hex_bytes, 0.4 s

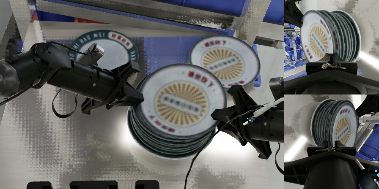R 186 636 388, -57 66 48, -50 -75 44, 15. L 11 640 439, 76 64 13, -62 77 -12, 0. Camera 762, 3 82 57, 100 -4 0

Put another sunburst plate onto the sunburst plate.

7FE8557977CF8067DCFFF7FB8017FD7FA804807FFF
